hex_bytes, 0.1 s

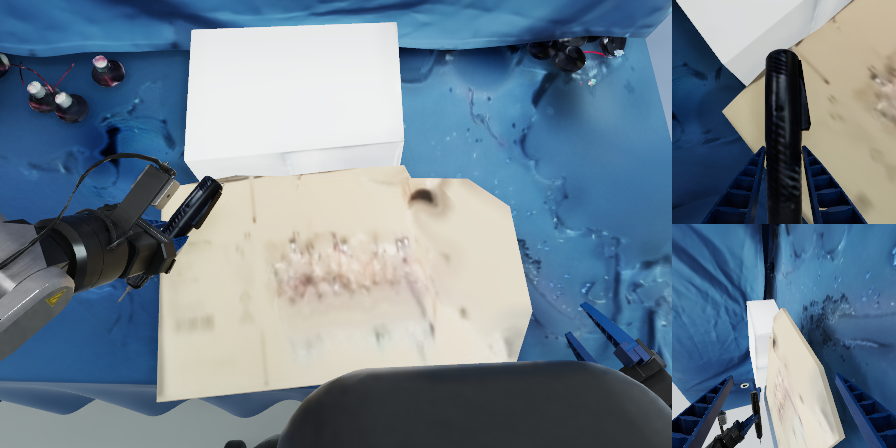R 349 748 78, -44 33 84, 16 94 -29, 100. L -246 741 215, 28 86 42, 83 1 -56, 36. Camera 899, 0 96 30, 100 0 0

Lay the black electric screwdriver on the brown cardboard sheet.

8008008008008008000028128488107F27FD81DFFF
